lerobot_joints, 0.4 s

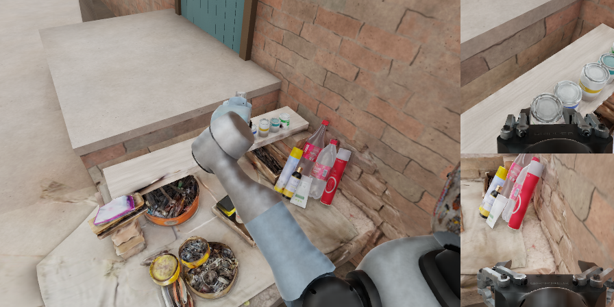R joints -110 78 72 136 17 -33 -39, 303 -334 232, 79 21 -58, 26 -97 0, 104. L joints 119 62 -62 -63 -133 27 1, 780 261 353, 62 -15 -77, -24 -97 -1, 49. Camera -143 393 1099, 72 -7 -69, -8 -100 1
{"right_j1.pos": -110.0, "right_j2.pos": 77.6, "right_j3.pos": 72.2, "right_j4.pos": 135.7, "right_j5.pos": 17.3, "right_j6.pos": -33.4, "right_j7.pos": -39.2, "right_grip.pos": 100, "left_j1.pos": 119.2, "left_j2.pos": 61.6, "left_j3.pos": -62.0, "left_j4.pos": -63.2, "left_j5.pos": -133.5, "left_j6.pos": 27.1, "left_j7.pos": 0.5, "left_grip.pos": 47}

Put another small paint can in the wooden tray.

{"right_j1.pos": -110.0, "right_j2.pos": 77.6, "right_j3.pos": 72.2, "right_j4.pos": 135.7, "right_j5.pos": 17.3, "right_j6.pos": -33.4, "right_j7.pos": -39.2, "right_grip.pos": 100, "left_j1.pos": 118.1, "left_j2.pos": 61.2, "left_j3.pos": -61.9, "left_j4.pos": -64.0, "left_j5.pos": -133.4, "left_j6.pos": 27.6, "left_j7.pos": 0.6, "left_grip.pos": 35}
